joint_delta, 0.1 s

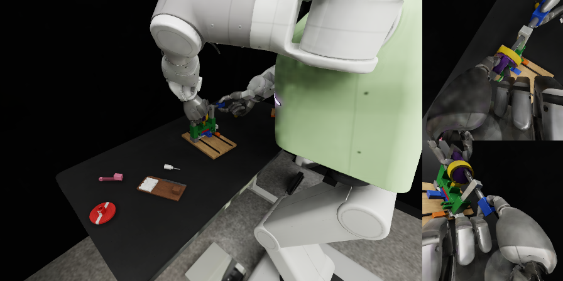R joints 63 -51 1 98 40 -33 8, 478 -100 152, 68 73 -2, 1 2 100, 20, tips -43 -82 195, -42 -110 196, -24 -79 96, -4 -83 91, 16 -88 80. L joints 108 -19 -46 71 89 -38 -34, 500 34 151, 39 -76 -51, -72 10 -69, 17, tips -41 81 194, -42 107 195, -25 76 99, -5 79 94, 14 82 85. Camera -67 610 564, 53 -62 -57, -76 -65 0

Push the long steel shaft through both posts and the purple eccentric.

R499507503498509490503480t500501500 L500500500500500500500483t500500500i500500500r500500500
